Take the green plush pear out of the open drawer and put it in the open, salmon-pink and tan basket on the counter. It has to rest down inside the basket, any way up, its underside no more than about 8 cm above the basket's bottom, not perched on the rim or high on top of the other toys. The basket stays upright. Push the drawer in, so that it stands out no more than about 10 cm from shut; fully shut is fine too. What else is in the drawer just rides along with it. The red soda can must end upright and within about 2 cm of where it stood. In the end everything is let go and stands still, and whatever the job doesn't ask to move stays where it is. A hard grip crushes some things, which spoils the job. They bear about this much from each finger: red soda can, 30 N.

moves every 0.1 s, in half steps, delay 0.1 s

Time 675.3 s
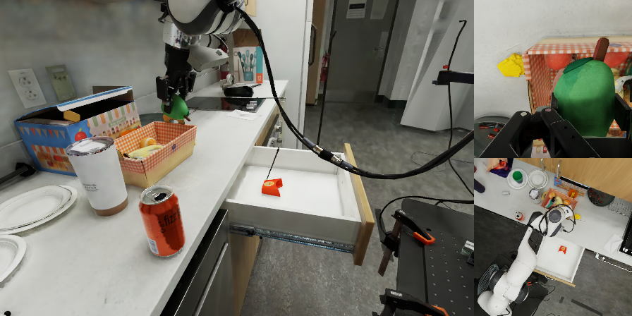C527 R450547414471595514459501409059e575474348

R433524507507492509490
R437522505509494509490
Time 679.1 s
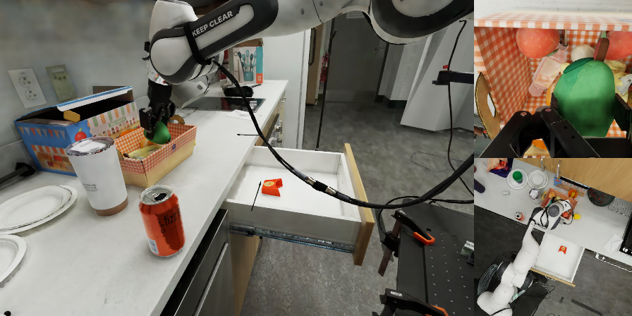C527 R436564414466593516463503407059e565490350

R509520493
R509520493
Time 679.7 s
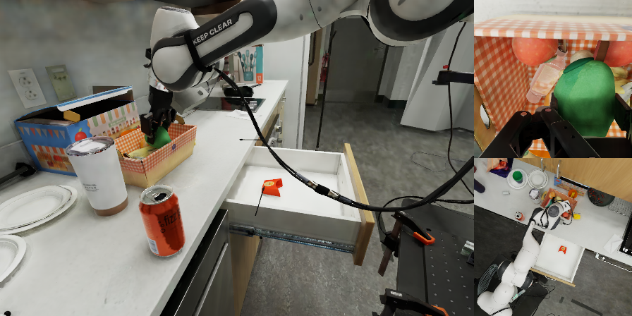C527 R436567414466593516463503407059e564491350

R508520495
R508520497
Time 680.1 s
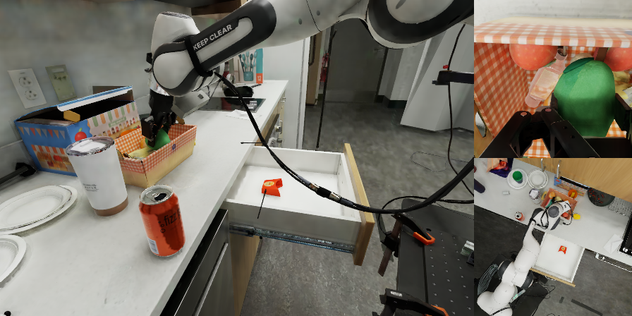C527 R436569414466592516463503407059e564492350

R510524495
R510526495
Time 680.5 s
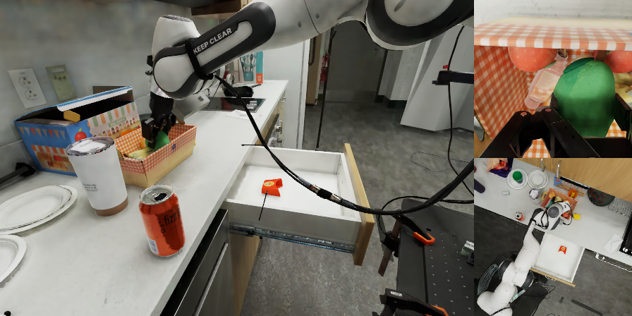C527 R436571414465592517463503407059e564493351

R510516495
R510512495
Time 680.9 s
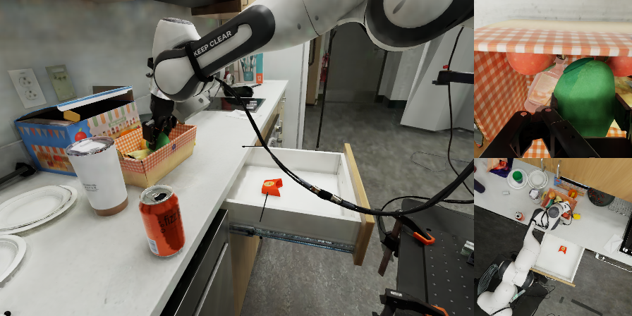C527 R436572414466592516463503407059e564493351

R508508495
R508504495
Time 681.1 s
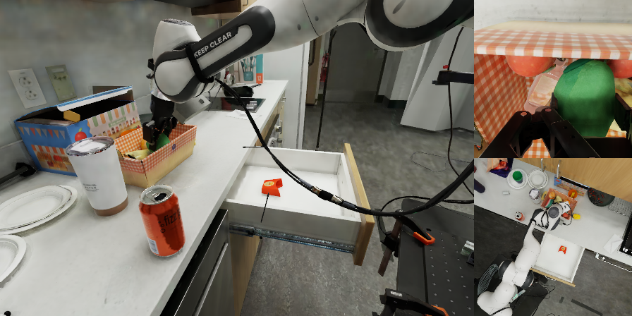C527 R436573414466592517463503407059e564493351

R508500495
R506498495
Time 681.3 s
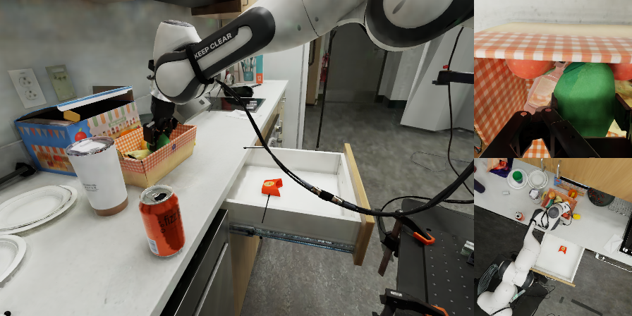C527 R436573414466592517463503407059e564493351

R506498495
R504498496
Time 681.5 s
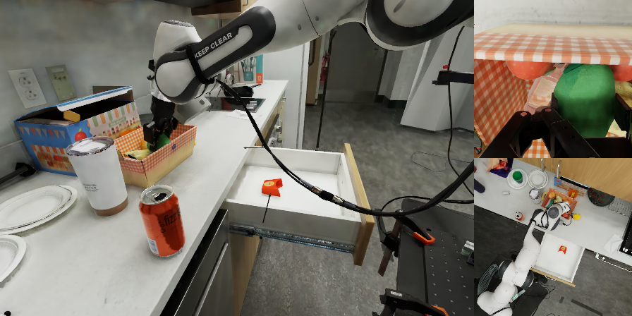C527 R437573414466593516463503407059e564492351

R504498498
hold
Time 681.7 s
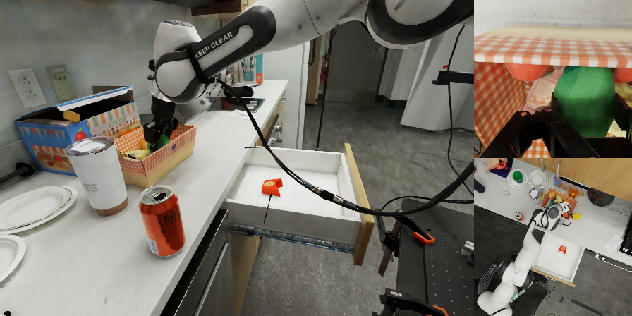C527 R437573413466593516463503407059e564492350

hold
hold
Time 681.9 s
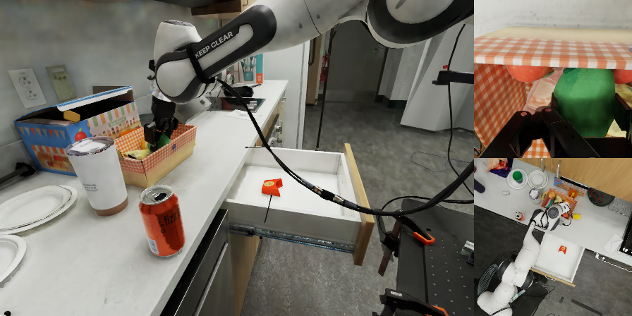C527 R437573413466593516463503407059e564492350

hold
R498496500500500500530
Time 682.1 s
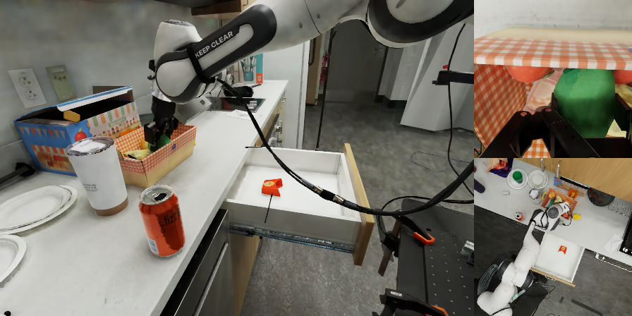C527 R437573413466593516463503407059e564492350

R500494500500500500530
R500492500500500500530
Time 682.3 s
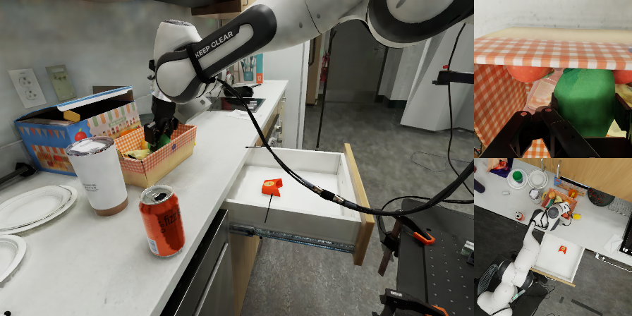C527 R437573413466593516463503407066e564492350

R500488500498500500522
R504466498498500500513
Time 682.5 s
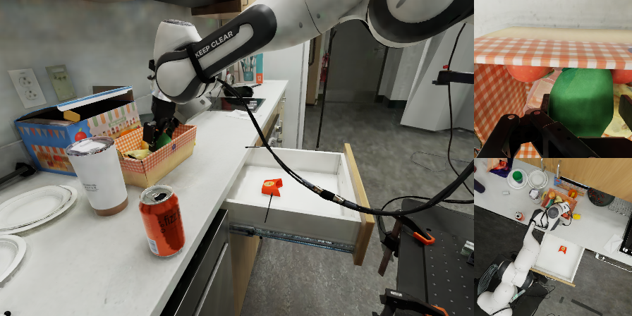C527 R437573413466593516463503407085e564492350

R508444497
R517422493
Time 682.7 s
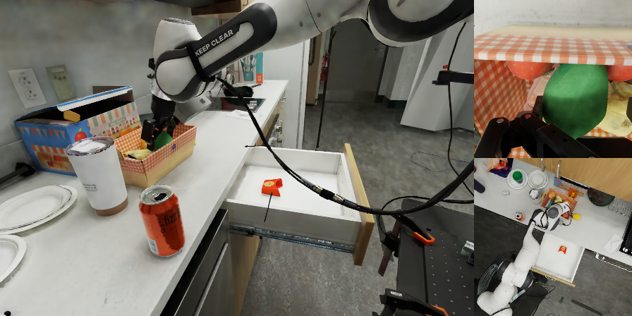C527 R437570413465592517463503407088e565490350

R525408490
R545410486
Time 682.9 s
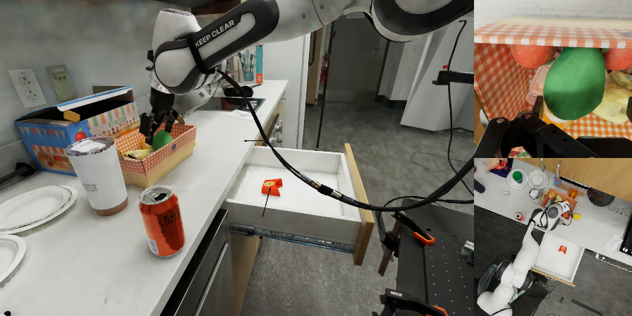C527 R437564413465592518463504407088e566487349

R561416485495500494500
R584440483493500493500
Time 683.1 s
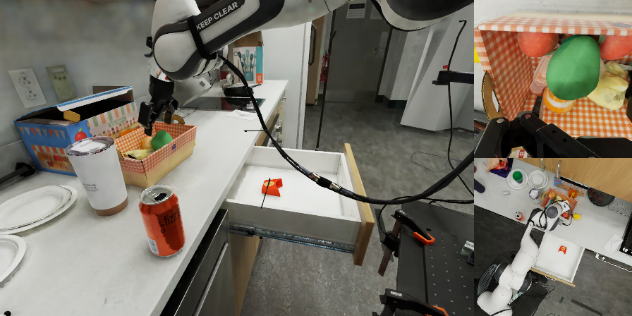C527 R439557413465592518463504407088e568483348

R600460482493498491500
R610484481491498491500
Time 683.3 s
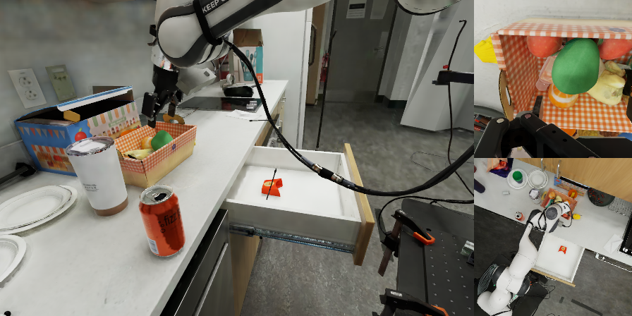C527 R445553413467593518462504408088e572477347

R612500477493496491500
R610506477493494493500
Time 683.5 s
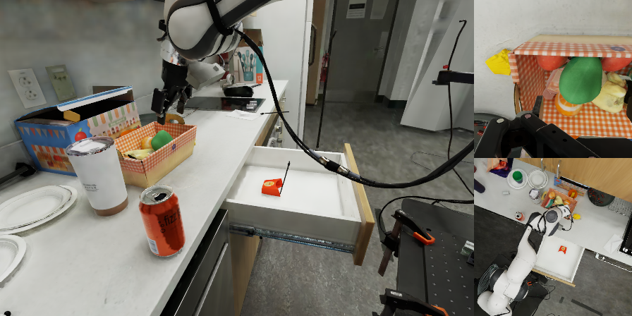C527 R453553413470594517461504408088e576471346

R606508477494492496500
R604506476494492498500
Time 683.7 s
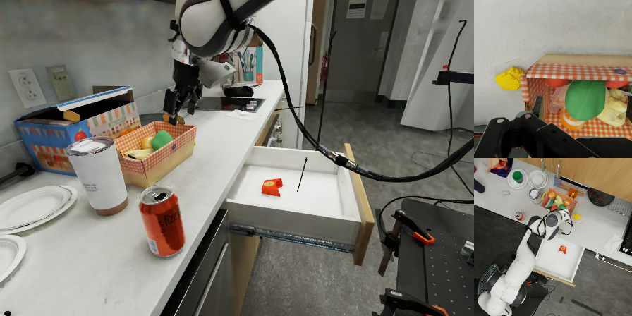C527 R461554412473595516461504408088e581467345

R602506476494492498500
R600504476494492498500
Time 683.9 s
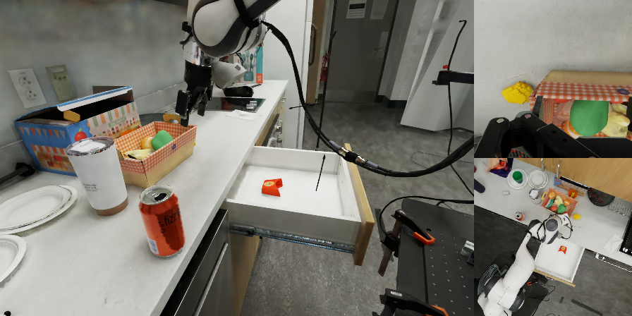C527 R469555412474596515462504408088e585462344

R596502476494492500500
R594502476496492500500
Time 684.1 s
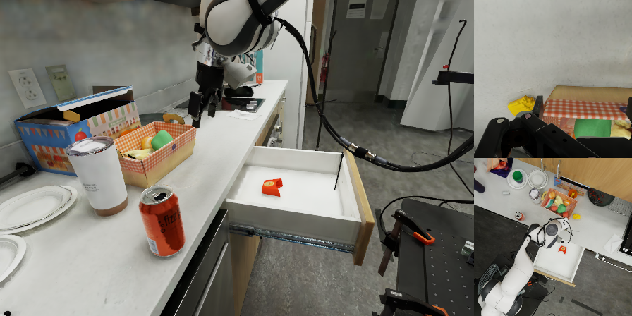C527 R477556411476596514462504408088e589459342

R592500475496492500500
R592500475496490500500
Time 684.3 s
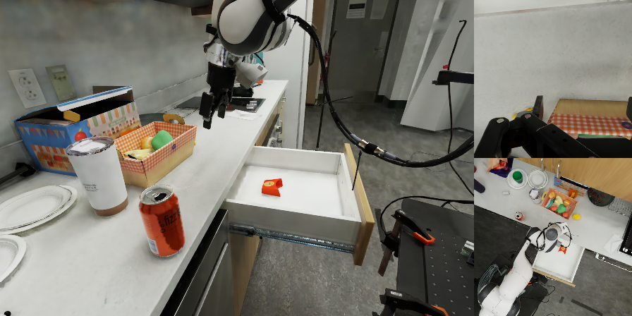C527 R484557411478597513462503408088e593456340

R590500477496490500500
R590500479496492500500
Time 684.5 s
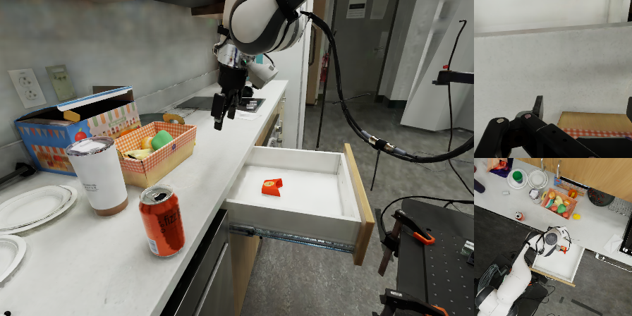C527 R492558410479597511463503407088e597453338

R590500481498492500500
R588500483498492500500
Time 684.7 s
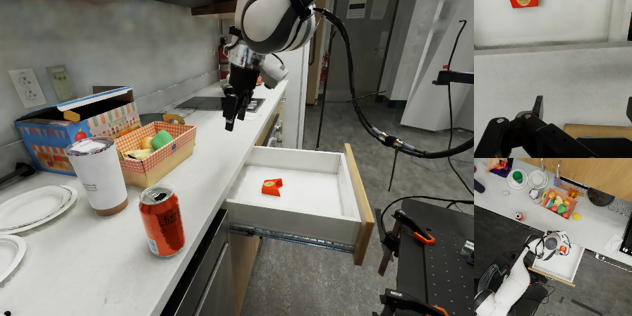C527 R499559409480598510463502407088e601451336

R588500483498492500500
R588500485498492500500
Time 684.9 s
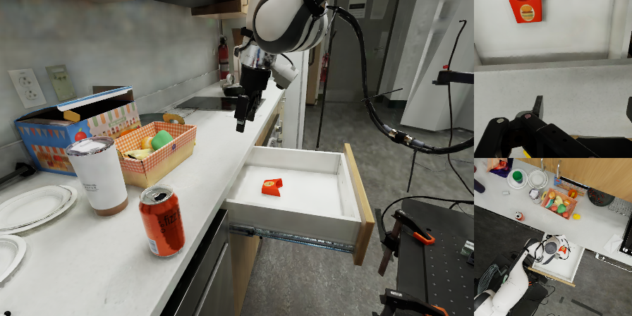C527 R507560408482598509464502407088e604449334

R587500487498492500500
R585500487498492500500
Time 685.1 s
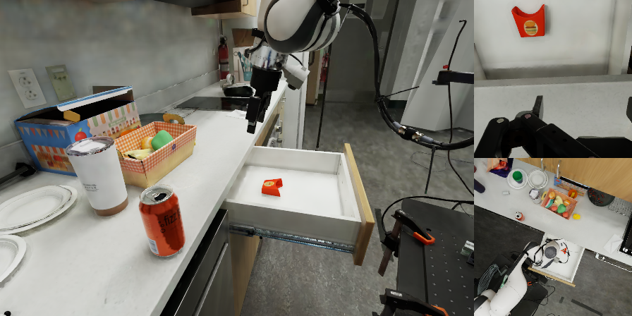C527 R514561407483598508464502407088e607447332

R585500489500492500500
R585500489500492500500
